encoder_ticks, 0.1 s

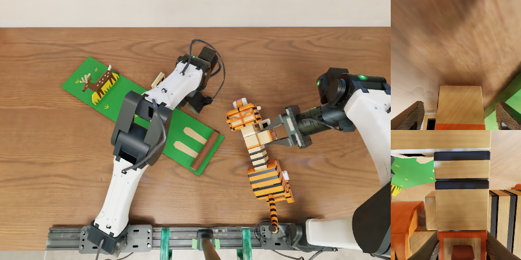R joints -4 95 71 -80 -45 56, 252 -158 186, -9 72 -69, -94 -29 -19, 31. L joints -29 142 114 -60 -29 93, 462 101 23, 25 42 -87, -86 51 0, 60. Camera 65 33 784, 33 -1 -95, -1 -100 0
2001,3123,2854,1133,1531,2686,31,1721,3669,3343,1370,1720,3106,60

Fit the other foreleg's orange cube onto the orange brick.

2001,3123,2854,1133,1531,2686,0,1721,3672,3346,1368,1717,3105,60
